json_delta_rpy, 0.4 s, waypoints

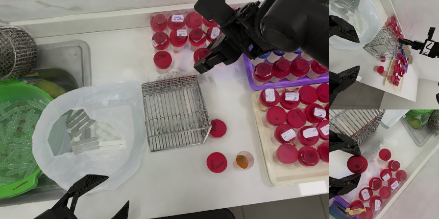R 549 -127 111, 28 30 -91, 73 -68 0, 51. L 230 124 156, 49 -69 -53, -82 -58 0, 68. Camera 179 28 829, 31 -4 -95, -13 -99 0

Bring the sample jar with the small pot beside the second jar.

{"right": {"position": {"x": -104.8, "y": -49.2, "z": 10.3}, "rotation": {"roll": -0.1, "pitch": 0.2, "yaw": 3.9}, "grip": 0.42}, "left": {"position": {"x": -0.2, "y": -0.3, "z": 0.1}, "grip": 0.71}}
